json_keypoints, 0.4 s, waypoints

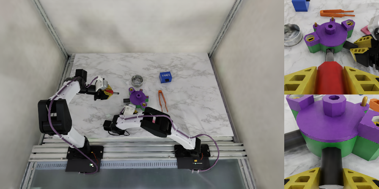R 248 41 26, 84 -34 -43, -37 -93 0, 26. L 311 167 152, 12 -87 -47, -99 -14 0, 30. Camera -171 -4 943, 51 -2 -86, -1 -100 1
{"right": {"points": [147.9, 81.6, 77.5, 256.8, 62.3, 25.5, 239.7, 19.7, 25.7]}, "left": {"points": [295.6, 272.2, 208.6, 285.9, 163.9, 152.1, 335.2, 170.9, 152.1]}}

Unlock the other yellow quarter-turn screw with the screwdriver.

{"right": {"points": [148.0, 81.7, 77.5, 252.0, 50.4, 25.6, 244.6, 31.8, 25.6]}, "left": {"points": [297.8, 272.0, 206.3, 301.7, 166.0, 149.2, 321.5, 168.8, 148.9]}}
